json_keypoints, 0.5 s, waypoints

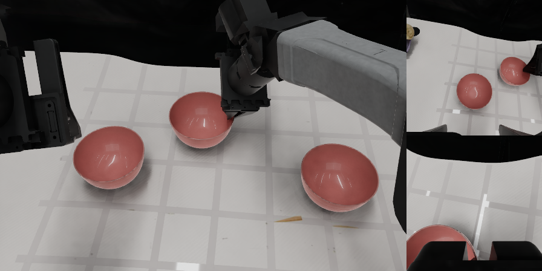R 520 -7 46, 54 20 -82, 12 -98 -17, 3. L 333 224 221, 73 -10 -68, -1 -99 13, 73. Camera 53 40 544, 65 1 -76, -2 -100 -3
{"right": {"points": [455.8, -31.6, 144.1, 518.7, 4.1, 47.7, 521.4, -18.4, 43.8]}, "left": {"points": [245.7, 236.0, 302.3, 332.4, 178.2, 226.7, 333.2, 270.8, 214.6]}}

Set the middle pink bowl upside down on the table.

{"right": {"points": [459.6, -29.6, 172.4, 527.1, 8.7, 80.4, 529.6, -10.7, 76.3]}, "left": {"points": [253.5, 224.5, 304.3, 344.2, 152.7, 247.8, 339.3, 237.6, 209.2]}}
